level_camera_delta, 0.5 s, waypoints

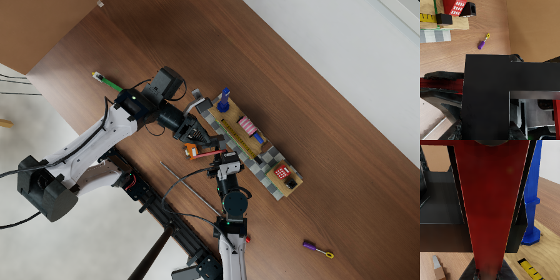R 20 719 66, -21 13 97, 98 8 20, 10. L -14 677 72, 80 33 -51, 16 -92 -35, 24. Camera 911, -1 99 11, 100 1 0

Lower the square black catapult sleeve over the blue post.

R500502500499500500490 L491495509505501497516
